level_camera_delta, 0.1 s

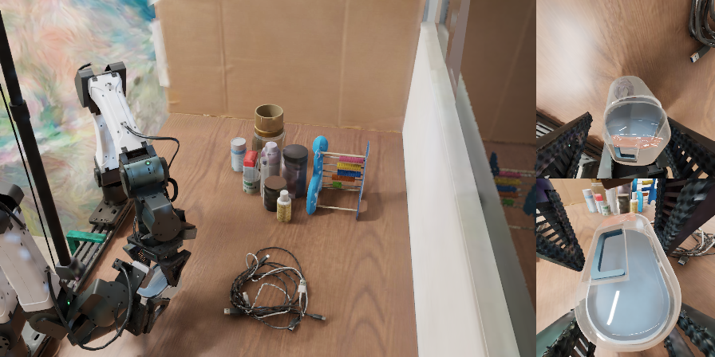R -240 853 742, 48 44 76, 84 2 -54, 56. L -228 818 779, 3 99 -15, 80 -11 -59, 77. Camera 914, 0 59 81, 100 0 0

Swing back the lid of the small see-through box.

R504501495498504500490 L489471504502499504499
